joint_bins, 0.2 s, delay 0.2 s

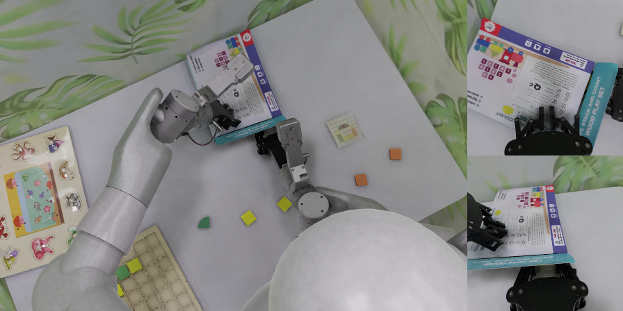R joints -11 22 -42 -99 27 1 -49, 410 -137 24, 91 -10 -40, -11 -99 0, 30. L joints -55 14 75 -70 -30 46 -30, 476 -65 51, 17 -49 -85, -95 -32 -1, 9. Camera 120 92 1124, 23 -11 -97, -44 -90 0

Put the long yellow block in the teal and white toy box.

129 128 129 129 129 128 129 67 128 128 128 128 128 128 128 35
